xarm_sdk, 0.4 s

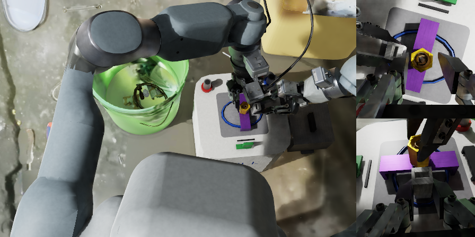R 455 -138 272, -19 74 -65, 97 24 -1, 22. L 444 -101 301, -30 -17 -94, -50 87 0, 37. Camera -5 9 1450, 32 5 -95, 16 -99 0
right.set_servo_cartesian([455.4, -137.7, 272.1, -179.3, -49.5, 103.4])
right.set_gripper_position(185)
left.set_servo_cartesian([443.5, -100.5, 300.7, 179.7, -20.2, -150.2])
left.set_gripper_position(307)

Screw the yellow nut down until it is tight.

right.set_servo_cartesian([455.4, -137.8, 272.0, -179.2, -49.5, 103.4])
right.set_gripper_position(0)
left.set_servo_cartesian([445.9, -101.7, 308.5, 180.0, -19.8, -150.1])
left.set_gripper_position(314)
